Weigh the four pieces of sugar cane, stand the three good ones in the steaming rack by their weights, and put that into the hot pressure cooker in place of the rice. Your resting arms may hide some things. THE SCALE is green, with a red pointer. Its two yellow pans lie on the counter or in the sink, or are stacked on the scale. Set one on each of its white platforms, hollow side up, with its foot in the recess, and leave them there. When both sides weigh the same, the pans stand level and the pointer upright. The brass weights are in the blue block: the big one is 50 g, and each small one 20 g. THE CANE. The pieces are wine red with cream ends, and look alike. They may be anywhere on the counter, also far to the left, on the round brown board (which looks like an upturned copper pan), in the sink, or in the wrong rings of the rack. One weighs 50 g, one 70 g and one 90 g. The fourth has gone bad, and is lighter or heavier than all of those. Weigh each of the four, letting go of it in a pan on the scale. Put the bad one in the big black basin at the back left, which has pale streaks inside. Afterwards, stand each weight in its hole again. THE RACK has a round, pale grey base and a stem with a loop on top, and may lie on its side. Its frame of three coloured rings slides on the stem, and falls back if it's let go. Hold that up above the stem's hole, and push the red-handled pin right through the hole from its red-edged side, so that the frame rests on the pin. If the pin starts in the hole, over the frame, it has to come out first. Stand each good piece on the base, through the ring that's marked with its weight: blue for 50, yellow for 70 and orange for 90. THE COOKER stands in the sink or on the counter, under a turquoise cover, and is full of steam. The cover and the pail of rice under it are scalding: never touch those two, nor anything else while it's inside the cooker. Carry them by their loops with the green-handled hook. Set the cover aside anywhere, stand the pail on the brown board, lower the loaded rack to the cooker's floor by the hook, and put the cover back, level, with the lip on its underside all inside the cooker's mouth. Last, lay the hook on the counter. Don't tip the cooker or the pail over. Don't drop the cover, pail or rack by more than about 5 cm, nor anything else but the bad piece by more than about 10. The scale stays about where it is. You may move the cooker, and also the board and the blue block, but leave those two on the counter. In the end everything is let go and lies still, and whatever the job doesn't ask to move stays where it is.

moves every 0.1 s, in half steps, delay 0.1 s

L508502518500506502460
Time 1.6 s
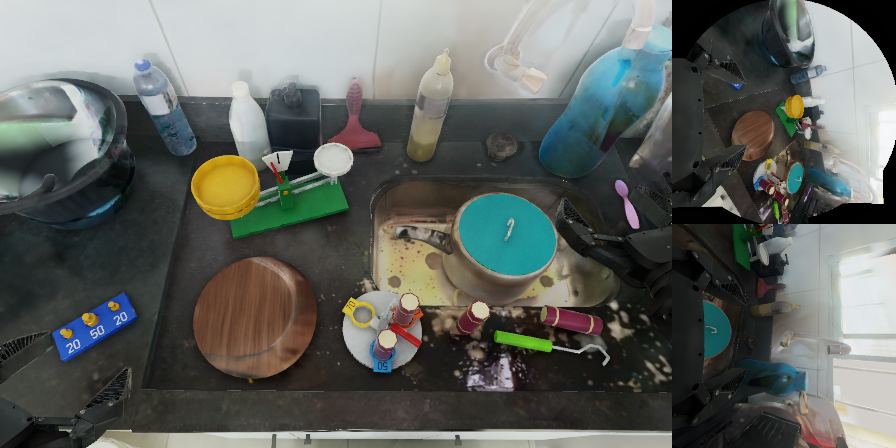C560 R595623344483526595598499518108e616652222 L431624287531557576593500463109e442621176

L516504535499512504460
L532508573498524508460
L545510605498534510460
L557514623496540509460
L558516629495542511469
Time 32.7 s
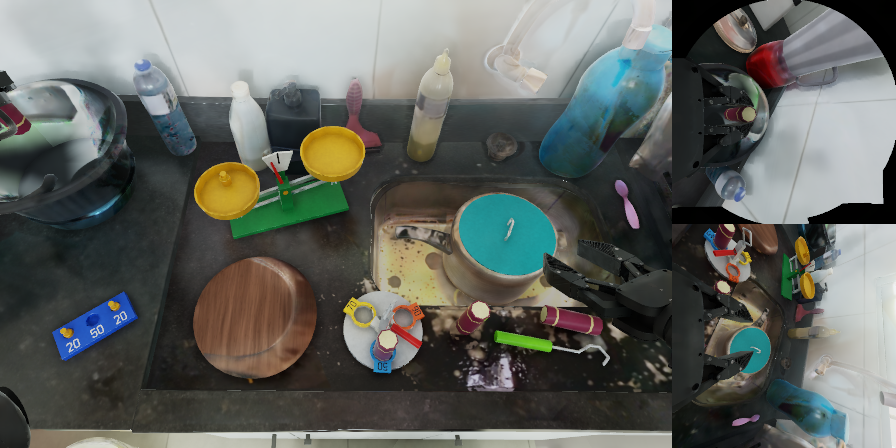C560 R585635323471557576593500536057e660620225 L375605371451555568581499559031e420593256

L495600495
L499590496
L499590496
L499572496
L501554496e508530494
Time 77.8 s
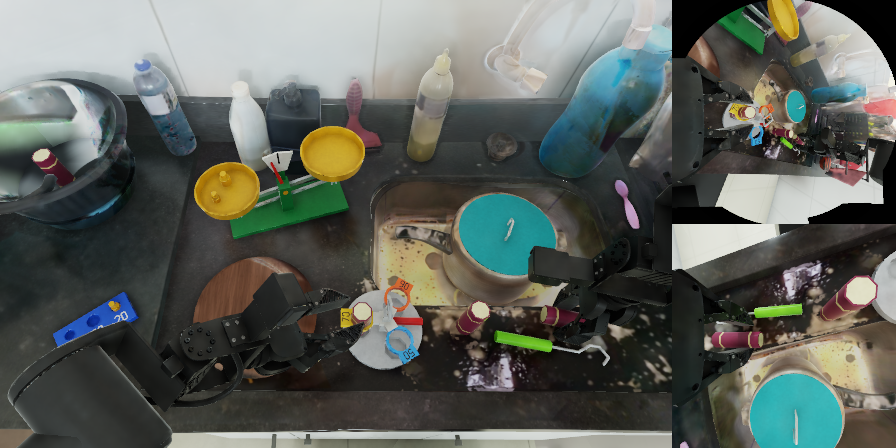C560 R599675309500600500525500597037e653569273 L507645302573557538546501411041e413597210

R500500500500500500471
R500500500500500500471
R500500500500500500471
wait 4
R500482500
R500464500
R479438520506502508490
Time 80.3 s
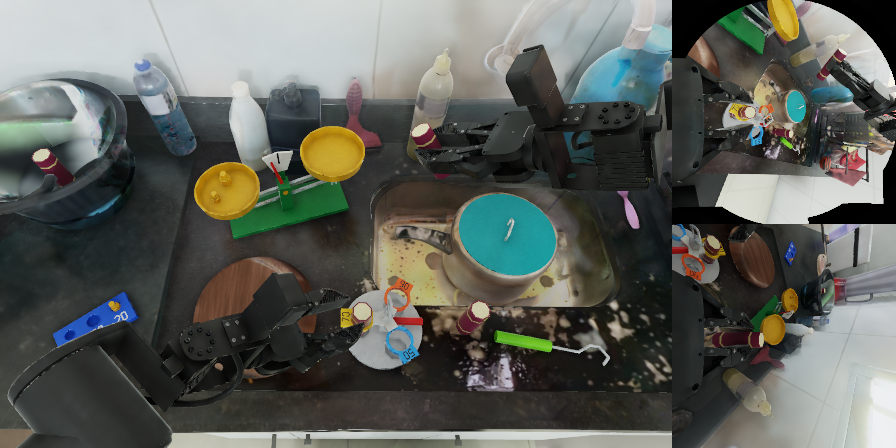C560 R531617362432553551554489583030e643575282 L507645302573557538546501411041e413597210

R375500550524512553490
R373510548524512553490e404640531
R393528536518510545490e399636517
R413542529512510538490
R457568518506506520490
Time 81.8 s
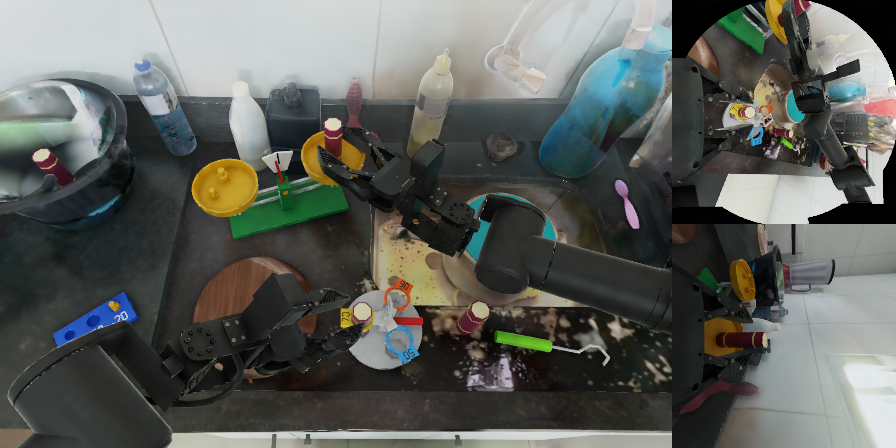C560 R498633377426500567567500574056e614616286 L507645302573557538546501411041e413597210

hold
hold
hold
hold
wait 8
R498494500494500492484
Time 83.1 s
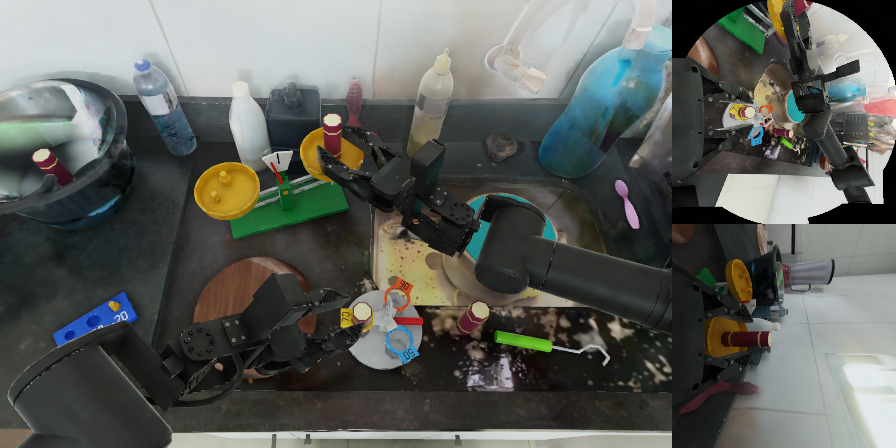C560 R498633377426500567567500574057e614615286 L507645302573557538546501411041e413597210

R498490500487500487484
R500470502482500479488
R501466504477500474500
R499452504480498473500
R499454506480500473500
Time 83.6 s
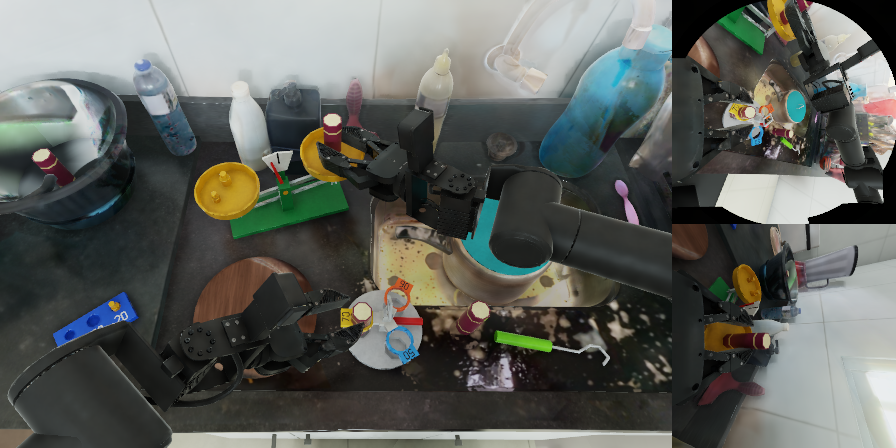C560 R498632376428525565567502574042e617605290 L507645302573557538546501411041e413597210

R497460505483500477500
R495464503488500483500
R501480504494500490460
R499486504500500498460
R501500502500500498469
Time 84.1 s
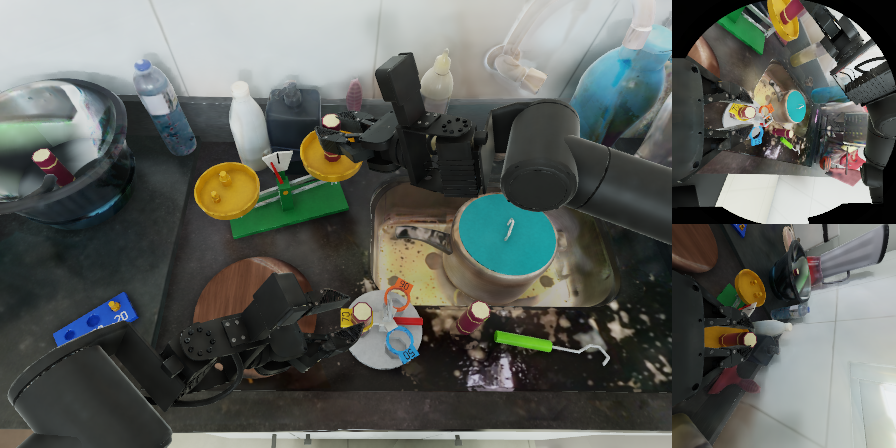C560 R497625377433543560567501574031e613592295 L507645302573557538546501411041e413597210

R502500500500500498471
R502500500500500500471
R502500500500500500471
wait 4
R500482500
R500464500
R500426500
R502402500
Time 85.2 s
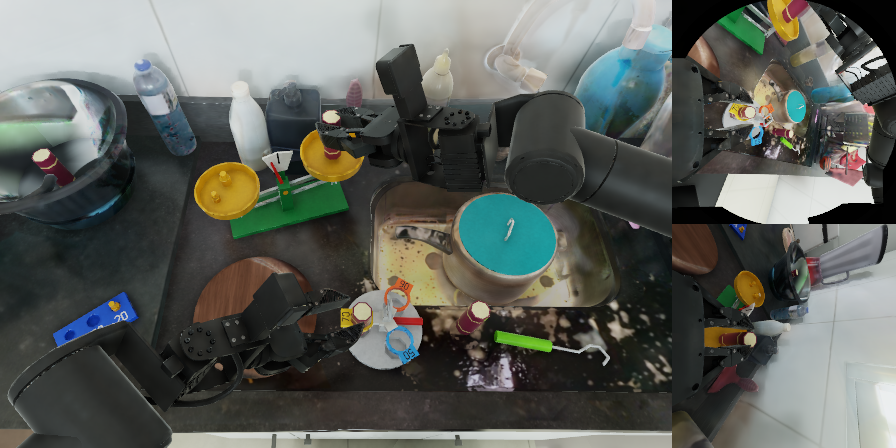C560 R497621376433545560567501574030e614589295 L507645302573557538546501411041e413597210

R509382478505498503490
R519378453507494506490
R531398421506492508490e559494483
R541416399506494508490e570512476
R543448379504492507490
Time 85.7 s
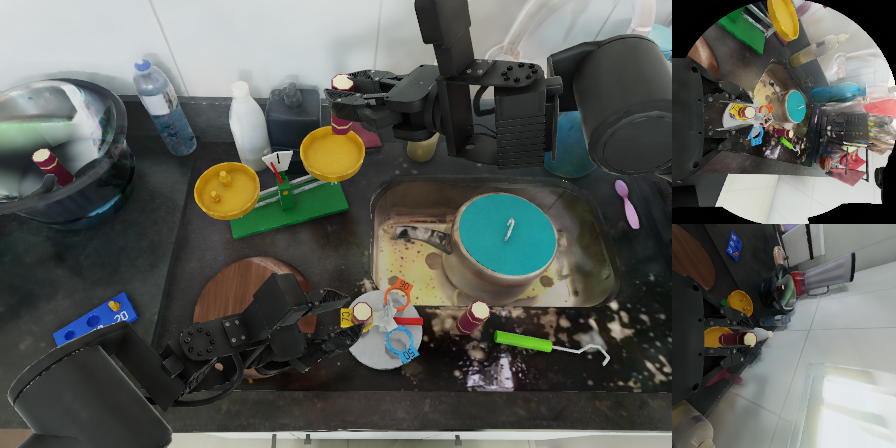C560 R502596364430540559564500576030e623582293 L507645302573557538546501411041e413597210

R546464375506492508490
R549484372504492507490
R550494370503494505490
R549512372503494505490e566542448
R547522373505494505490e564550437
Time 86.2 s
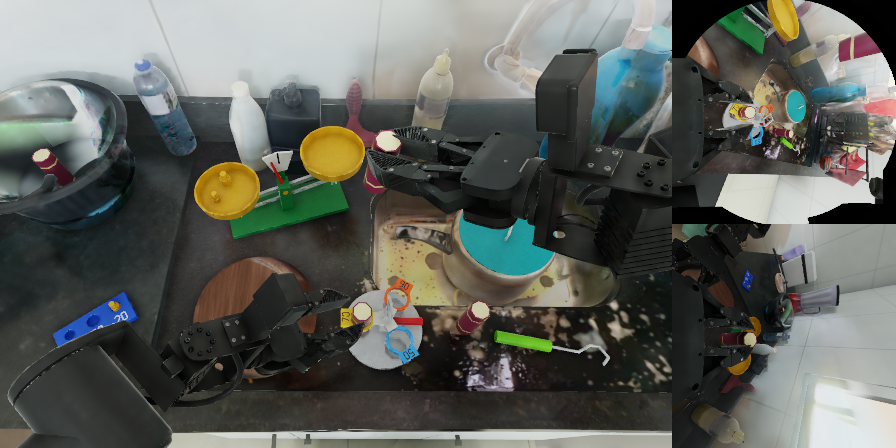C560 R514589331424534556559501581030e643586282 L507645302573557538546501411041e413597210

R545552381503494505490
R542570387503494505490
R536600400501494504490
R531616413499492504490
R526638426495494503490
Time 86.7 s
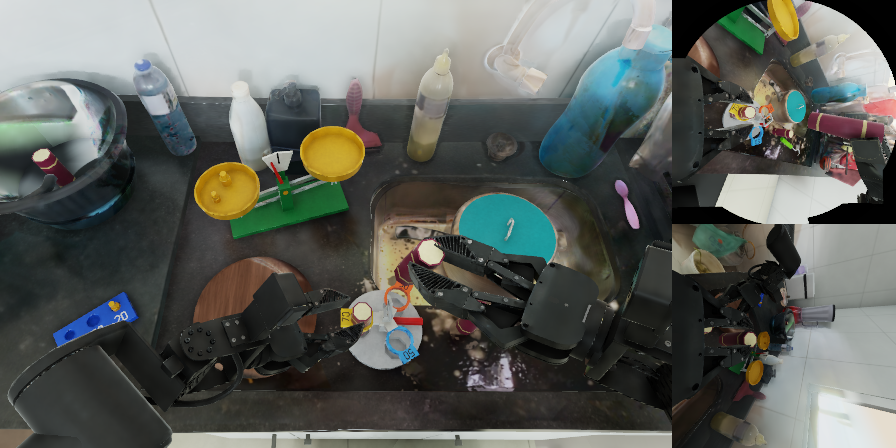C560 R525604304419525553555498584030e659597262 L507645302573557538546501411041e413597210

R523646440495496503490e531546396
R509642461489496502490
R501628486490498500490
R495584505
R494556509
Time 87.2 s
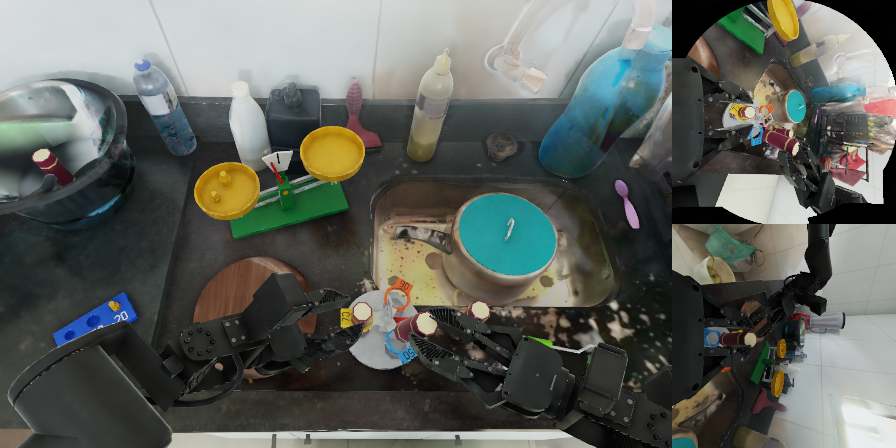C560 R527633295417524550551499586030e664607244 L507645302573557538546501411041e413597210

R494522507
R498508501
hold
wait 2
R500506498
R503512497498500501490
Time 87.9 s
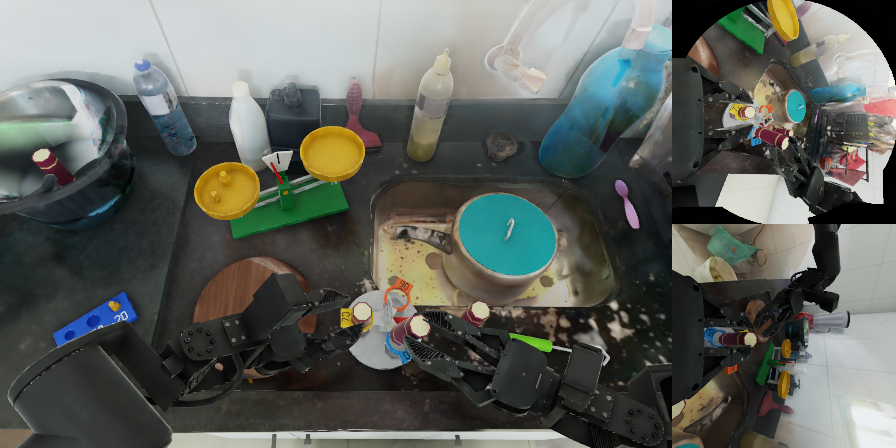C560 R527638296417524550551500586030e663610243 L507645302573557538546501411041e413597210

R503516497
R502516499
R502512499
R503508497
R505506495
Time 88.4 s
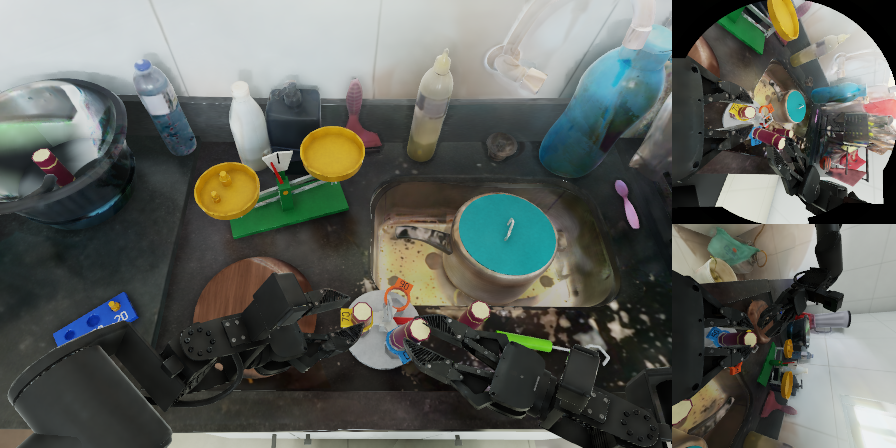C560 R527641296417524550551501586030e663611243 L507645302573557538546501411041e413597210

R509506496
R502506500497500495490
R497508503492500490490
R490500506493500486490
R487498509494500484490
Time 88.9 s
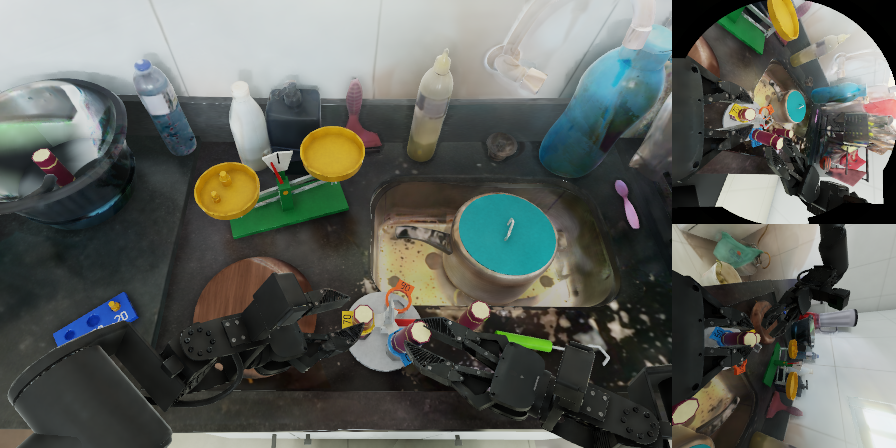C560 R528643295418531548552502586030e662611244 L507645302573557538546501411041e413597210

R485496511494500484490
R485494511493500486490
R487494509496498491490
R492496508
R497498505
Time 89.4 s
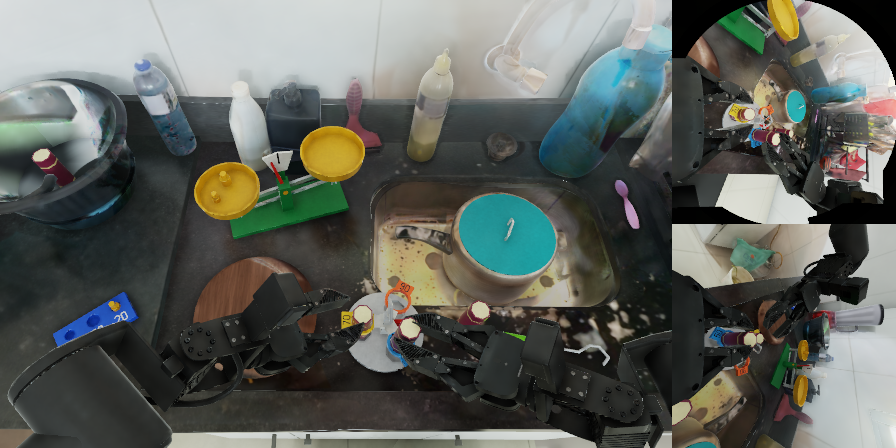C560 R525644297422544545551502586030e658613252 L507645302573557538546501411041e413597210

R499498504
R501498504
R501498504
R501498504
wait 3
R500510502
R500522500
R499536496
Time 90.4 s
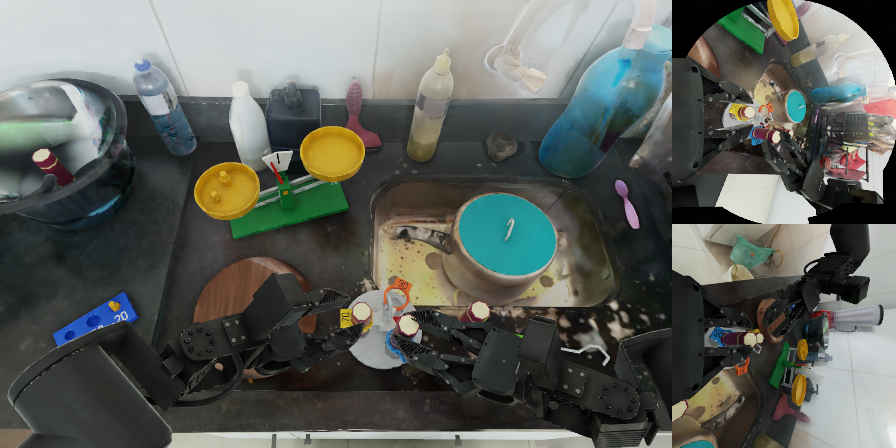C560 R525645298422543546551501586030e657613253 L507645302573557538546501411041e413597210

R499542494
R499542494
R498542491
R498532491
R498524491
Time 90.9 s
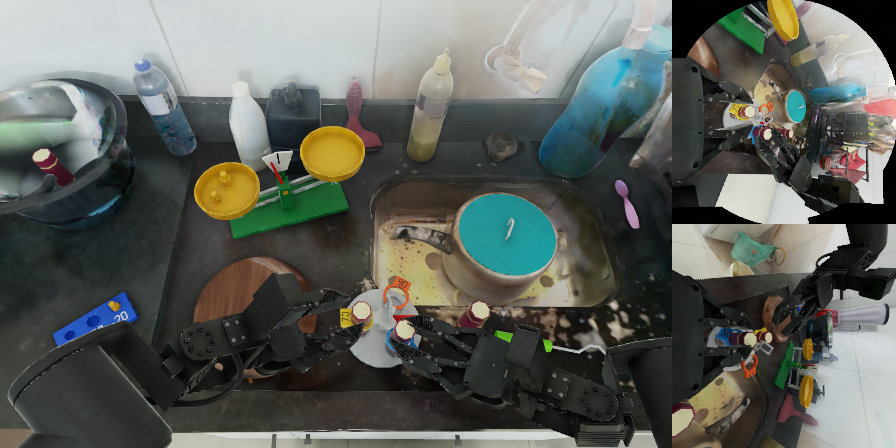C560 R525653298423543547552500586030e657616250 L507645302573557538546501411041e413597210

R498514493
R498512493
R498508493498500500514
R498506491498500500513
R498504491498498500511
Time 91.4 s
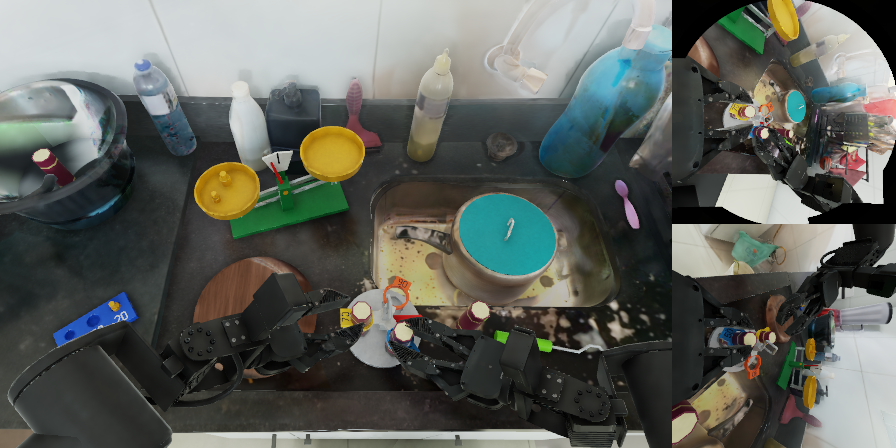C560 R524656298423543547552501585034e656617250 L507645302573557538546501411041e413597210

R500504492
R499504494
R499504494
R499504494
R499502496
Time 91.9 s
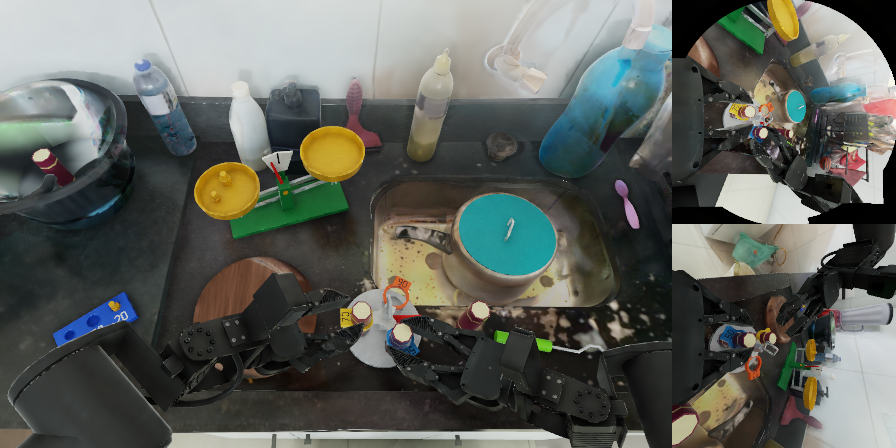C560 R524656298423543546552501586041e657617250 L507645302573557538546501411041e413597210

hold
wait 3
R510486494
R519472488
R545454492502510500500
R564442497504520501500
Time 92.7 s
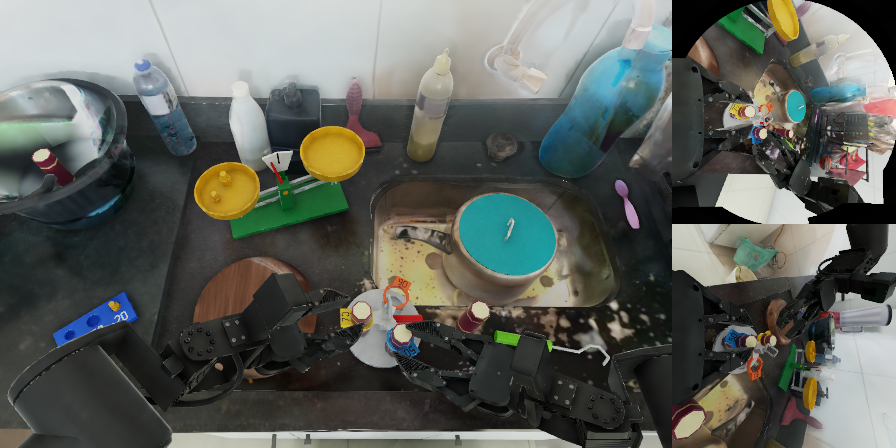C560 R527653295423544546552502585042e659614248 L507645302573557538546501411041e413597210

R581466513504540501516
R595492533505558503516
R594510529503562505512
R593514524501562502505
R562510515501544502500
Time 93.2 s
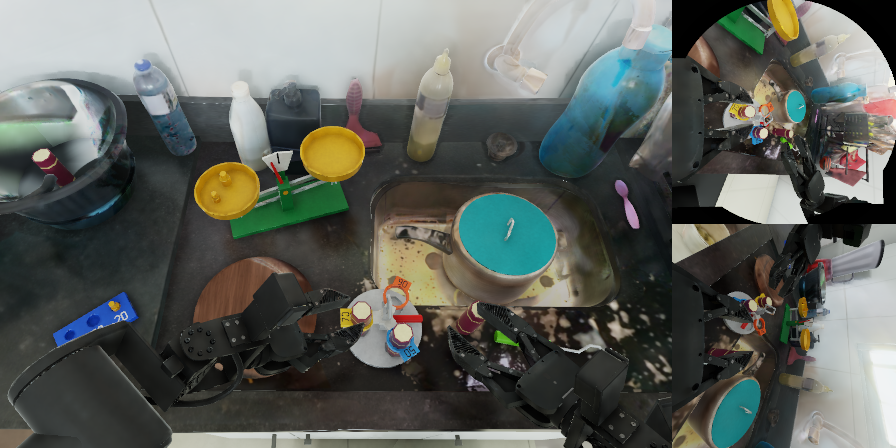C560 R551646303451539578585499553057e665609239 L507645302573557538546501411041e413597210

R535508508501526504500
R517504506500512502500
R504504501
hold
R501496502
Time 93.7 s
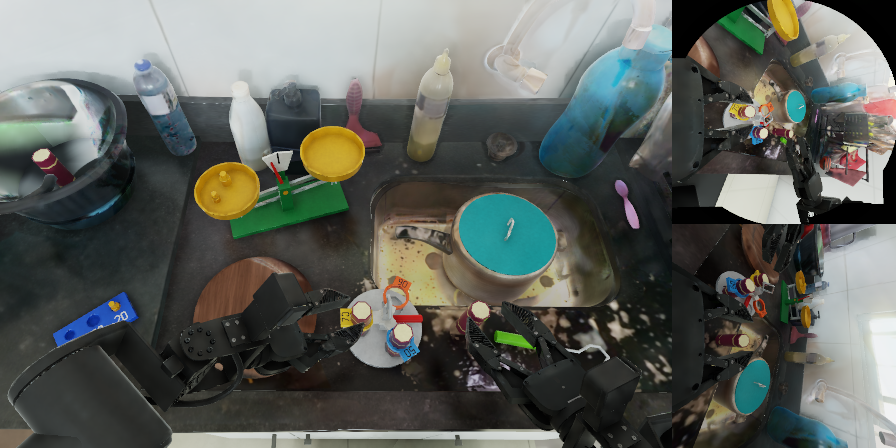C560 R558648304465538585592500538058e663613237 L507645302573557538546501411041e413597210

R501496502
R501498502
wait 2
R501510506
R502520511
R496540516
R491554520
R492546515
R496530509
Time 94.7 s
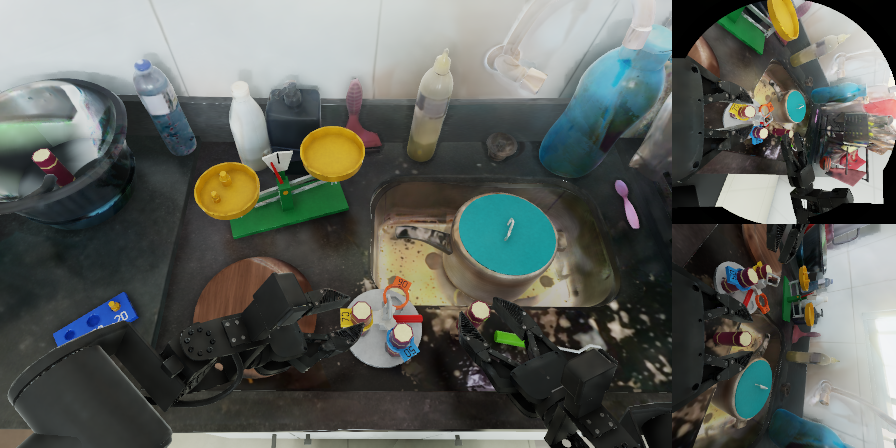C560 R557655309465537586593500538058e661616237 L507645302573557538546501411041e413597210

R498516501500500502460
R499506498500500500460
R497504495498500500460
R499502498498500500470
R499502498498498500470
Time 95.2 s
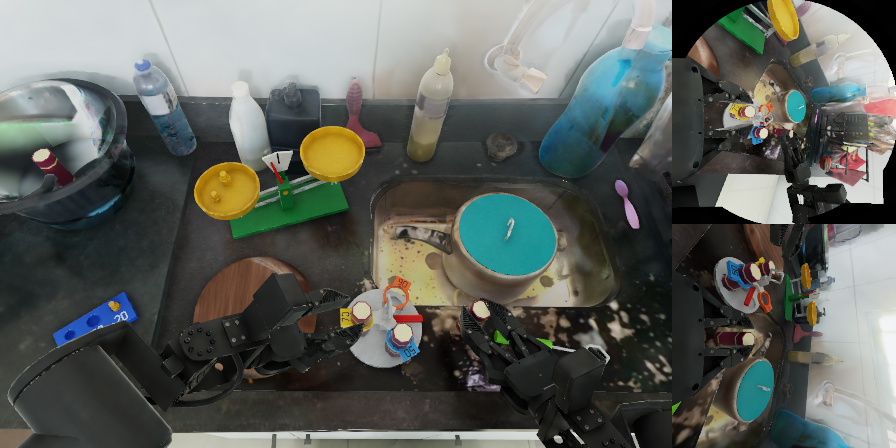C560 R557658310465537586593500537031e660618237 L507645302573557538546501411041e413597210

R499502498500498500470
hold
hold
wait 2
R498484500
R498468500
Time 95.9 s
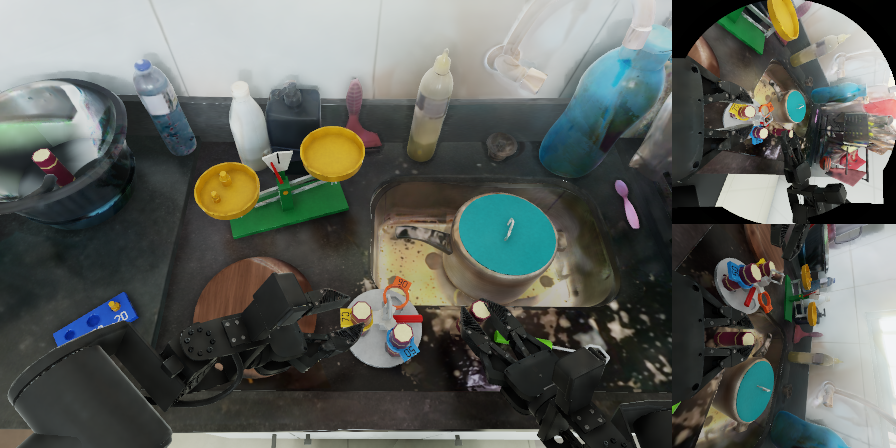C560 R556658309465538586592500538031e660618238 L507645302573557538546501411041e413597210

R484434523
R468412546502498500490
R446390571505496503490
R436384587510494502490
R428384596510494502490
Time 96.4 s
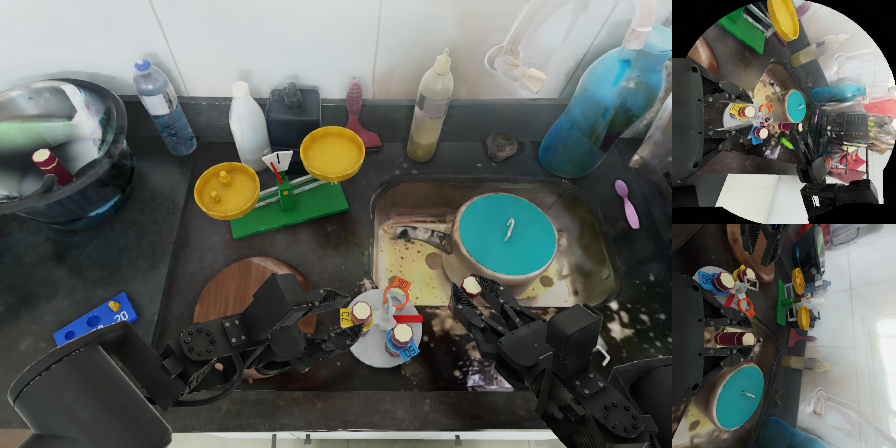C560 R549643317463541583591501541031e655619249 L507645302573557538546501411041e413597210

R429390598508496502490
R425398599507496504490e411500598
R424406601508494502490e409492589
R420422602506494501490
R419428606505494503490
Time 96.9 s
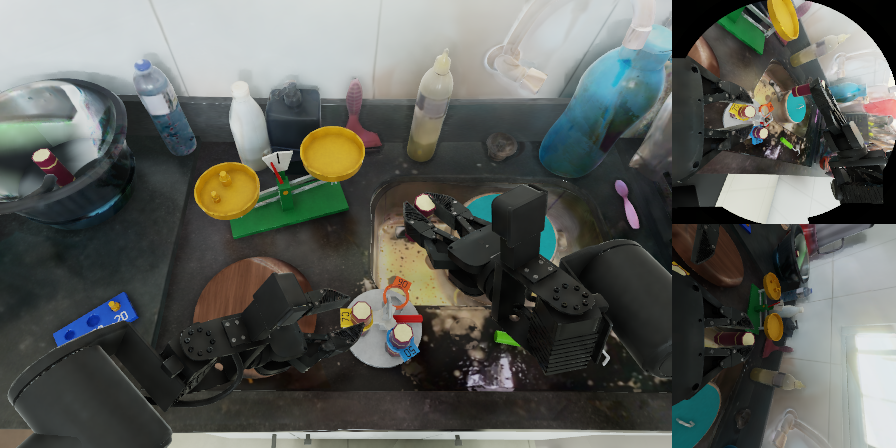C560 R529622340457539581589500546031e634619274 L507645302573557538546501411041e413597210

R415444605503494503490
R415456607502496500490
R416470603502494499490
R418474604502494499490
R434496585502496499490
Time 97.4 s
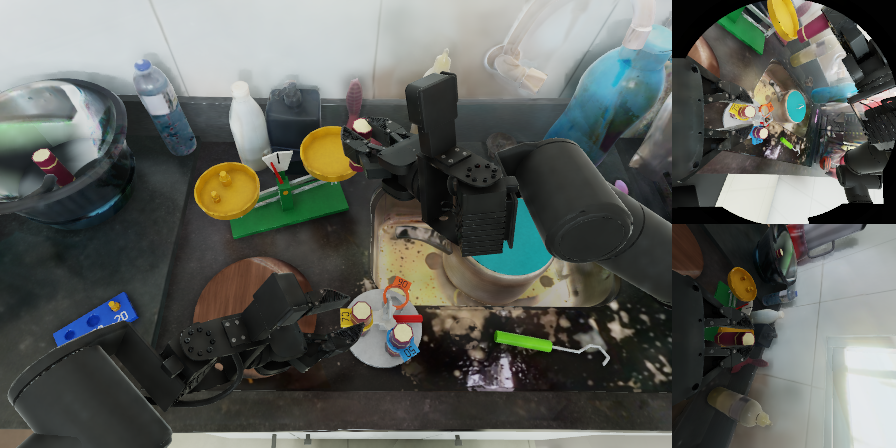C560 R507613367452538579585501552031e613611289 L507645302573557538546501411041e413597210

R447512566502496500490
R473548537
R492568515
R500568500
R504552499
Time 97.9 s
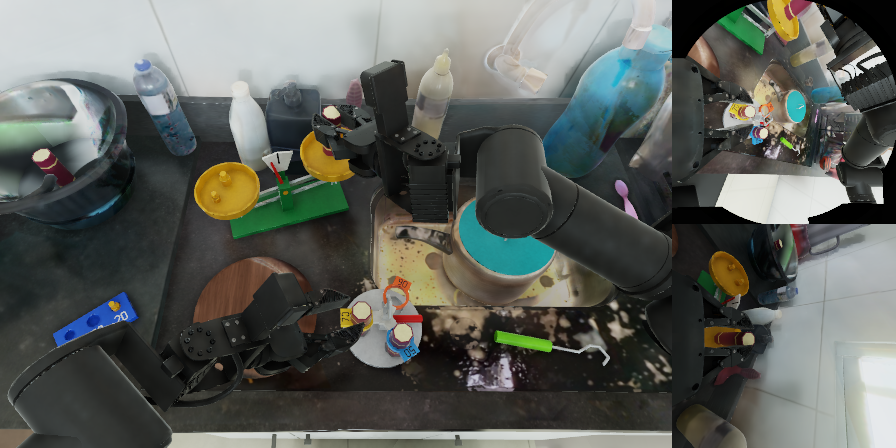C560 R497623378449538578584501554031e604609291 L507645302573557538546501411041e413597210

R505530503
R505526503
R503514503500502500528
R501504502500502500528
R501498502502502500524
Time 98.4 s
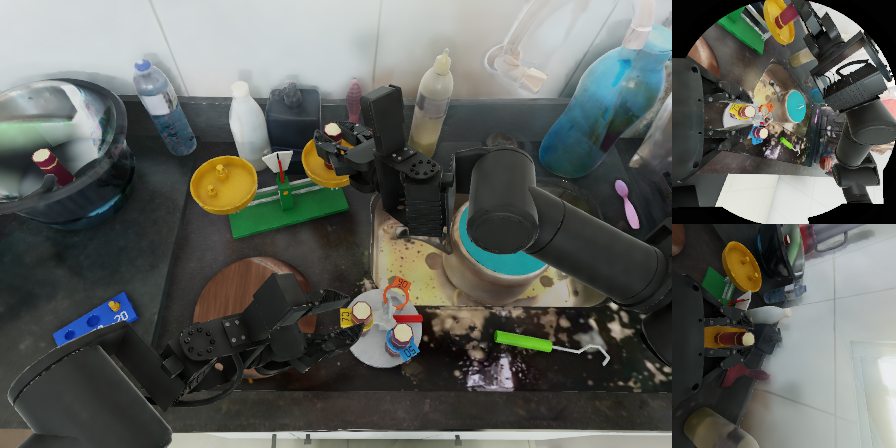C560 R498630378450538578584501554040e604613289 L507645302573557538546501411041e413597210

R501496502502500500510
Re503492503
hold
R501496502
hold
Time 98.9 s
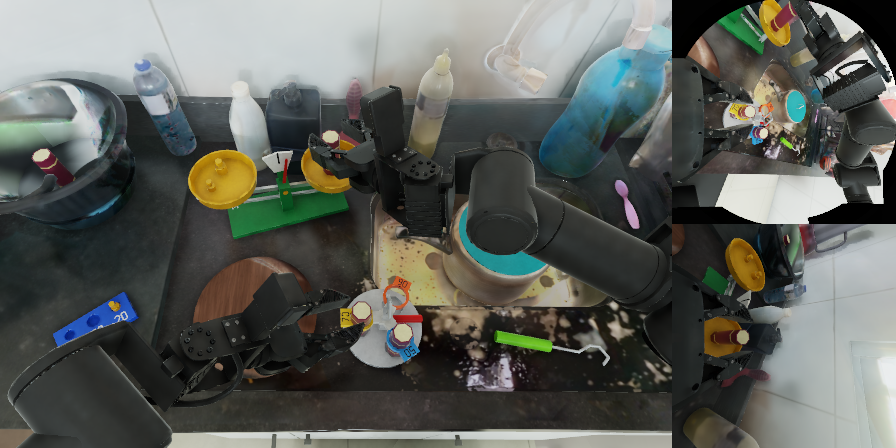C560 R498630378450538578584501554057e605612290 L507645302573557538546501411041e413597210

hold
hold
hold
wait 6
R500508500497500497485
R500518498493500494485
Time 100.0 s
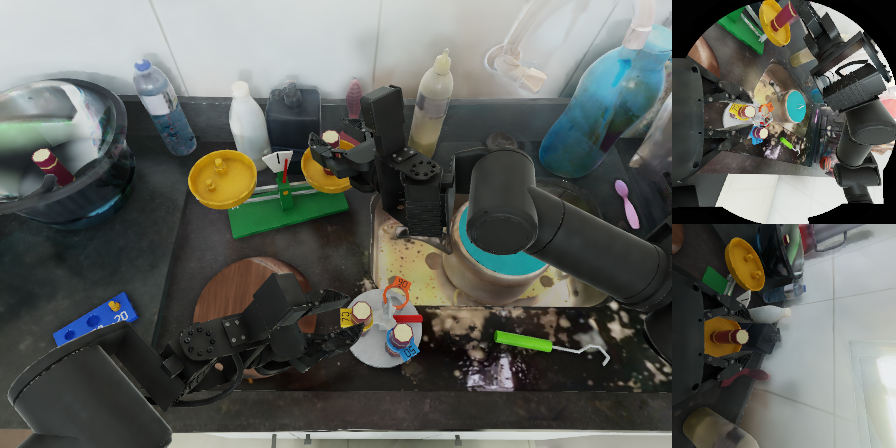C560 R498630378450538578584501554055e604612290 L507645302573557538546501411041e413597210

R499520498493500494489
R497520497493500496500
R497512497495500497460
R498504500499500498460
R498498500500500500468
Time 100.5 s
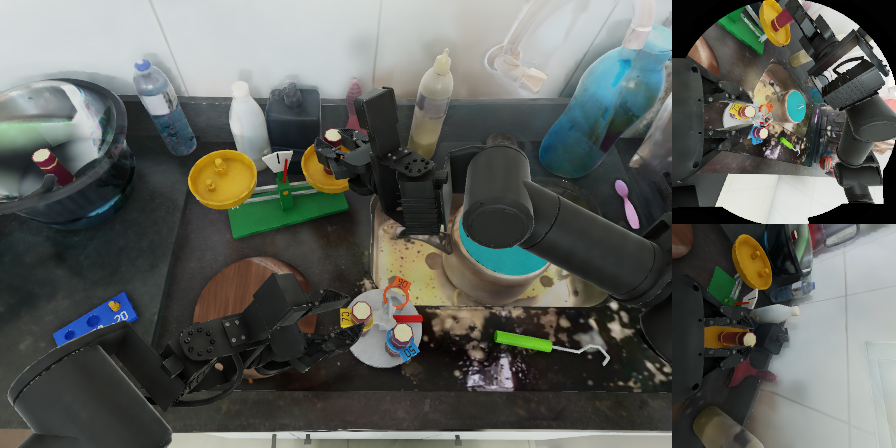C560 R498634377452544576584500554032e603611290 L507645302573557538546501411041e413597210

R498500500500500500469
R498500500500500500469
R498500500500500500469
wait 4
R500484500
R500466500
R501430496501496502490
R501406494501494502490
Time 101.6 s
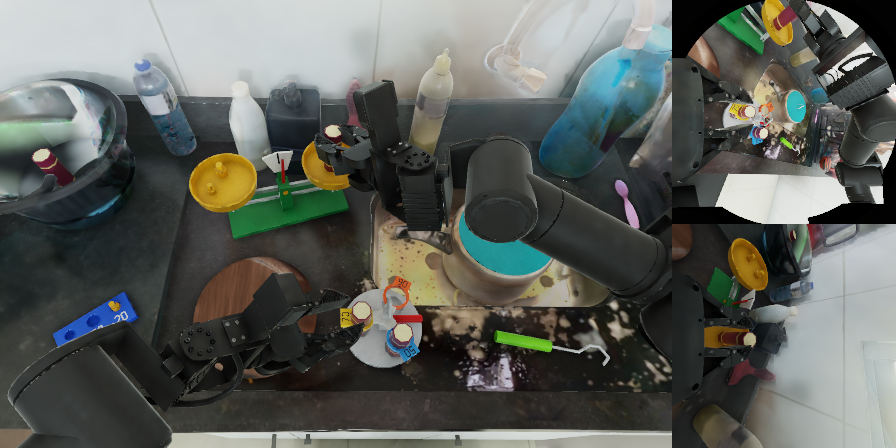C560 R498630377451545575584500554031e604609291 L507645302573557538546501411041e413597210

R519412472503474505490
R531428446504454507490
R555456433504446507490
R554468422504440509490
R558490421504438509490
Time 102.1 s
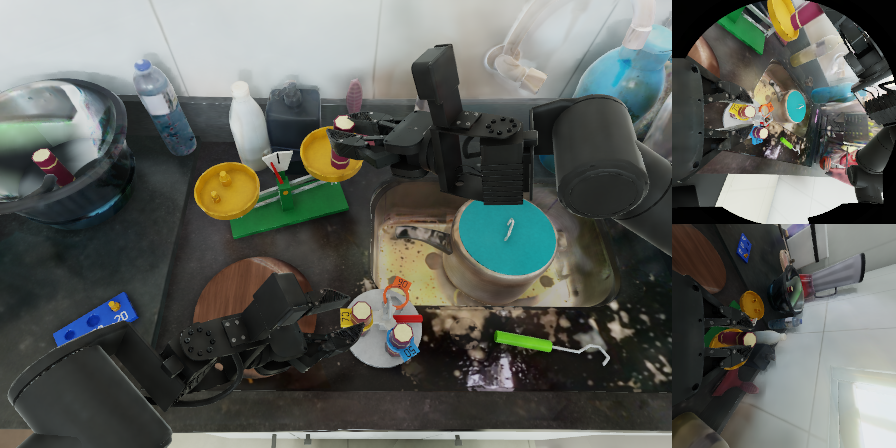C560 R503614363424540552558504582031e622602290 L507645302573557538546501411041e413597210

R558500419504436509490
R557522417502436509490
R554530418502436509490
R556546419501436506490
R554554418500436508490
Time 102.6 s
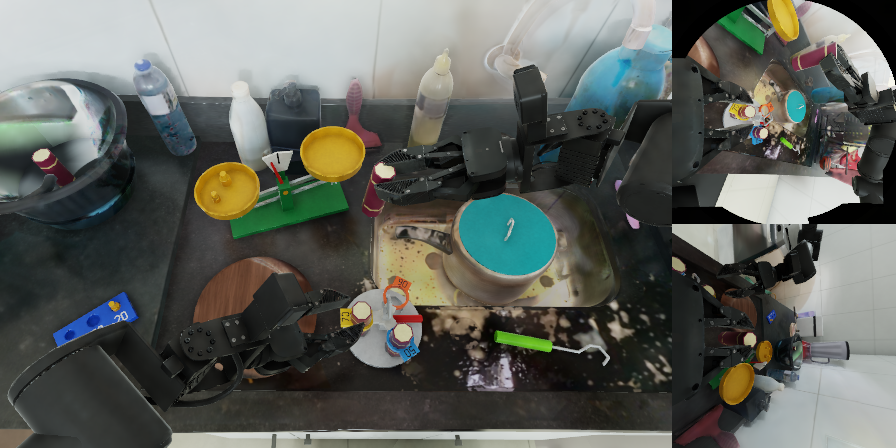C560 R516615339405531497498503600031e639601281 L507645302573557538546501411041e413597210

R552564420500438508490e478546497
R547570423500440508490e460552503
R527568437498456508490
R510574449499474504490
R499560463500488502490
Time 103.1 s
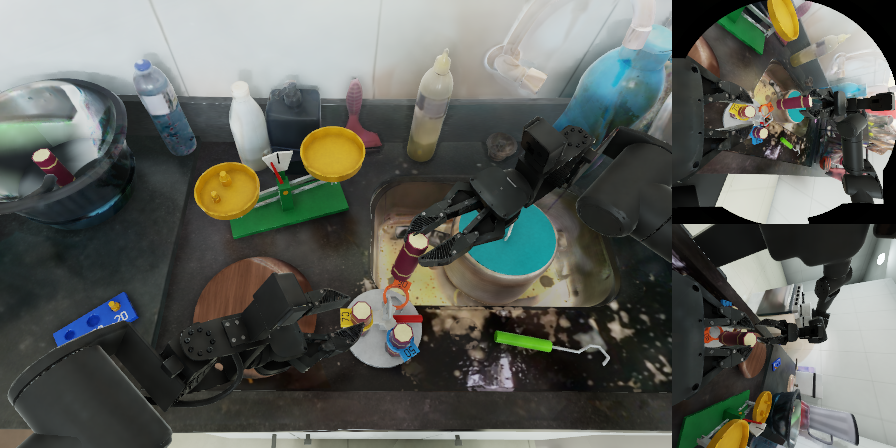C560 R527631319417525451449500586031e634610281 L507645302573557538546501411041e413597210

R493544478
R496520491
R499506496
hold
hold
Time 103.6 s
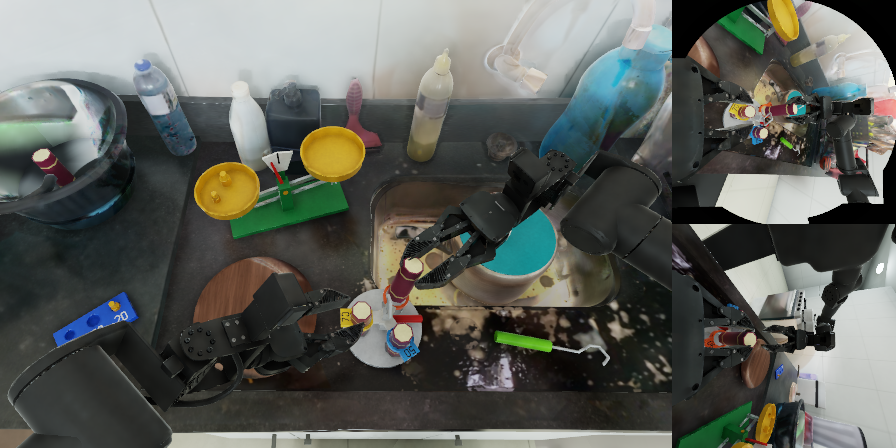C560 R526639315418525448446500584031e632614279 L507645302573557538546501411041e413597210

R502504500501500502490
R502510500505500505490
R502514499
R500514498
R502510500
R504508501
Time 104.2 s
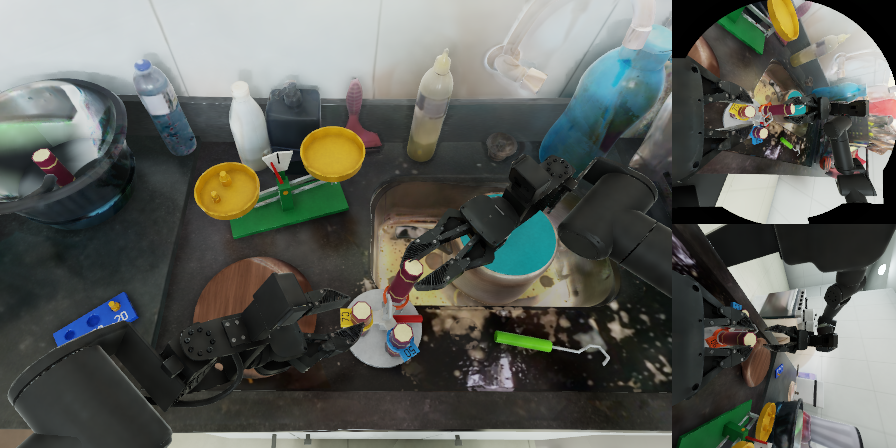C560 R527641315418524449447497585031e632615279 L507645302573557538546501411041e413597210

R506506501
R508506502
R502506500503502495490
R499506498507502489490
R495506495510500486490
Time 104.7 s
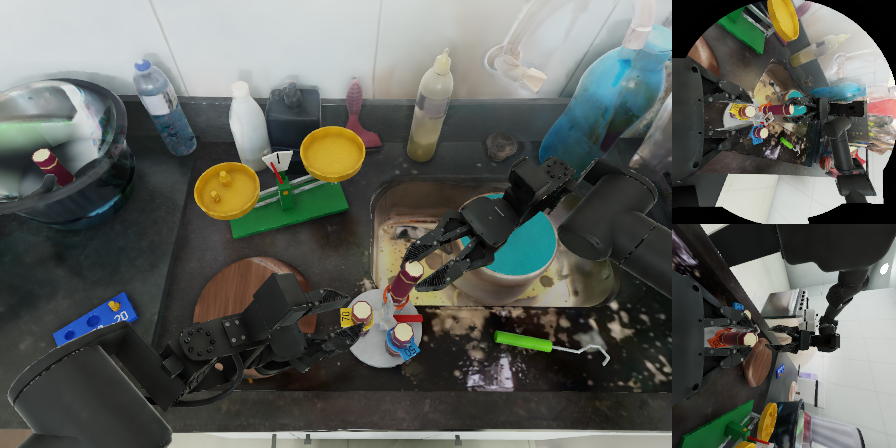C560 R527642315418526449447497585031e632615279 L507645302573557538546501411041e413597210

R491504494510500484490
R489506495510500482490
R489506495510500482490
R493506496509500488490
R497506497505500495490
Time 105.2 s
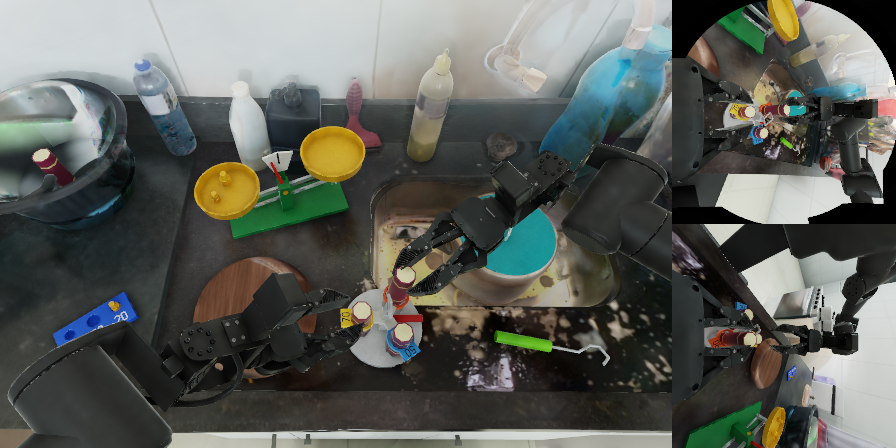C560 R524643314423542452446497584031e634610280 L507645302573557538546501411041e413597210

R500506500
R501504502
hold
hold
R500514498
R500526498
